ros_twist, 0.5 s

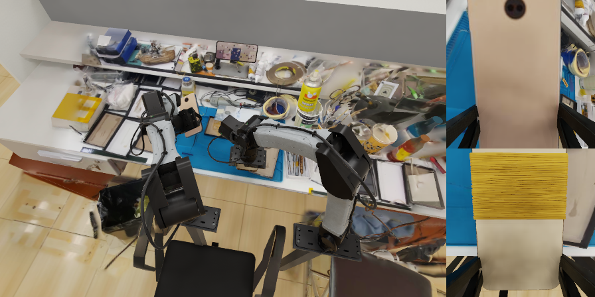R 203 62 71, 14 -3 -99, 6 -100 4, 75. L 287 286 154, 69 -27 -67, 20 -82 54, 75. Camera -216 69 838, 52 10 -85, 19 -98 0

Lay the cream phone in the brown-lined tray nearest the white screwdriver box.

right_twist: {linear: {x: 0.001, y: -0.002, z: 0.001}, angular: {x: 0.00, y: -0.01, z: -0.12}}
right_gripper: {position: 0.060}
left_twist: {linear: {x: -0.002, y: -0.012, z: 0.007}, angular: {x: -0.06, y: -0.05, z: 0.03}}
left_gripper: {position: 0.060}
